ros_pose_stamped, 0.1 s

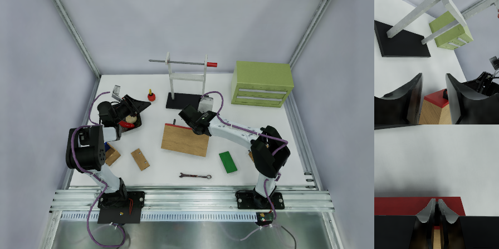R 324 -56 109, 67 -15 -72, -21 -98 1, 7. L 407 211 175, 74 -68 -2, -38 -43 82, 36. Camera -174 2 951, 51 1 -86, 1 -100 -1
right_pose: {position: {x: 0.3237, y: -0.0564, z: 0.1091}, orientation: {x: 0.923, y: -0.097, z: 0.369, w: 0.043}}
right_gripper: {position: 0.0071}
left_pose: {position: {x: 0.4072, y: 0.2106, z: 0.1752}, orientation: {x: 0.710, y: 0.078, z: 0.461, w: 0.527}}
left_gripper: {position: 0.0355}

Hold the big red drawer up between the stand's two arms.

right_pose: {position: {x: 0.3148, y: -0.0573, z: 0.1269}, orientation: {x: 0.905, y: -0.101, z: 0.412, w: 0.045}}
right_gripper: {position: 0.0000}
left_pose: {position: {x: 0.4071, y: 0.2106, z: 0.1751}, orientation: {x: 0.710, y: 0.078, z: 0.461, w: 0.527}}
left_gripper: {position: 0.0343}
